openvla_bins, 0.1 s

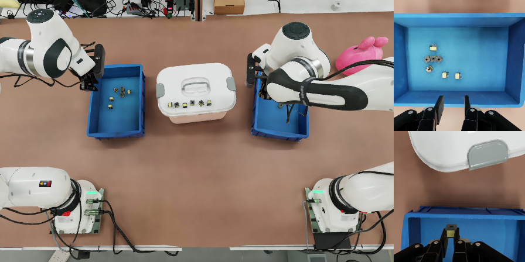R 264 -151 947, 1 32 95, 9 -94 32, 14. L -414 -185 953, 1 35 94, 6 93 -35, 34. Camera 1040, -1 -35 -94

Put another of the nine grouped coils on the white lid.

107 130 124 128 125 122 0 128 128 128 128 128 128 95
